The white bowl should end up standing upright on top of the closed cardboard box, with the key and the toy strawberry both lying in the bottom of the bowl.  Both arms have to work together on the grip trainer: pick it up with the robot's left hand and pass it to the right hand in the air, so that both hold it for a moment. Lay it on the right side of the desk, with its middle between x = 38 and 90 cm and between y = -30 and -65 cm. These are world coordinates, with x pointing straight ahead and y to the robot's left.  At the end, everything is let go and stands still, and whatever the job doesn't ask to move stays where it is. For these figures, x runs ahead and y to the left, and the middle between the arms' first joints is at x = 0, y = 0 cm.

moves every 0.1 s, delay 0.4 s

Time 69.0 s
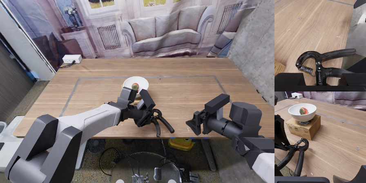C547 R552628326453545576585501553056 L508647335574562524535495407018

L523473523507501494490
L521473522507501494490
L520473521507502494490
L520473521507502494490
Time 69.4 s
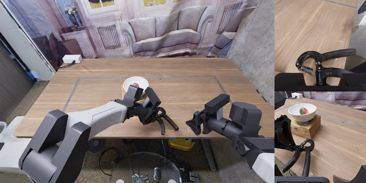C547 R552628326453545576585501553056 L513647338574563525535495407018

L521473521506502494490
L518474519506502494490
L515475518506501494490
L512476517506501494490
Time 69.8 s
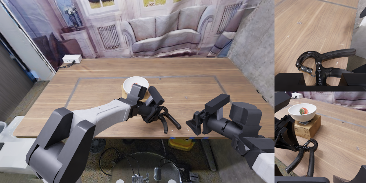C547 R552628326453545576585501553056 L517646340574562525535496407018

L512476517506501494490
L513475516506502494490
L512475516506502494490
L513475517507502494490
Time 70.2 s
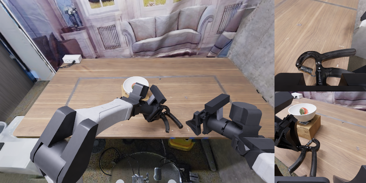C547 R552628326453545576585501553056 L518646340574563525535495407018

L513475517507502494490
L513475516506502494490
L512475516506502494490
L512475517506502494490
L512475517506502494490
L513475517507502494490
L512475517507502494490
L500500500500500500490
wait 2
L505491505502501497490
L507486509504501496490
L507487508503501496490
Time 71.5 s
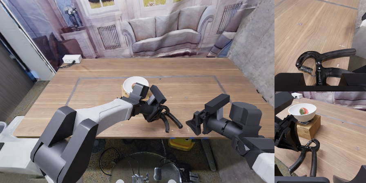C547 R552628326453545576585501553056 L516648339572565524536494407018

L505490506502501497490
L502497502501500499490
L500500500500500500490
hold
L502496502
L504493504502501498490
L504493504502501497490
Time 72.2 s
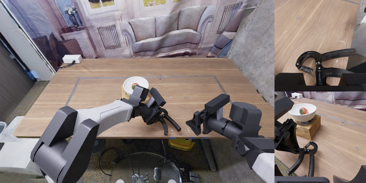C547 R552628326453545576585501553056 L515650338570567524537494407018

L504493504502501497490
L504493504502501498490
L504493504502501498490
L504493504502501498490
L504493504502501497490
L504493504502501497490
L504493504502501498490
L504493503
L504493503
L504493503
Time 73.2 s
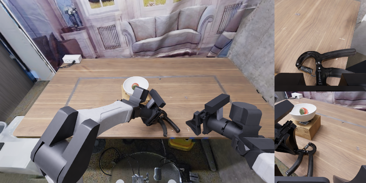C547 R552628326453545576585501553056 L515651337570568524538493408018

L503493504
L503493504
L503493504
L503494504
L503493504
L503494504
L503494504
L503493504
L503494503
L503493504
L503494503
L503494503
L503494503
L503494504
L503494503
L503494503
L503494503
L511478514504502495490
L520461524506503493490
L527446534509503490490
L529442537510503489490
L517469520505503493490
L505495505501502497490
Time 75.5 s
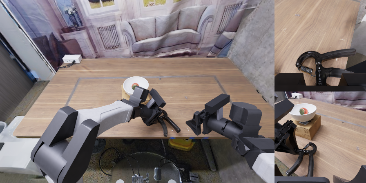C547 R552628326453545576585501553056 L518645341572565525536495407018

L497513495
L495517494
L493519492497500501490
L493514493
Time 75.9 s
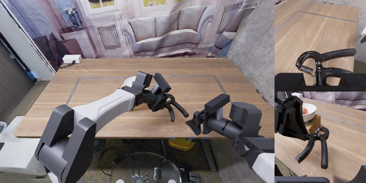C547 R552628326453545576585501553056 L523633348577557528534501406018

L494510494
L494508494
L494506495
L495502497
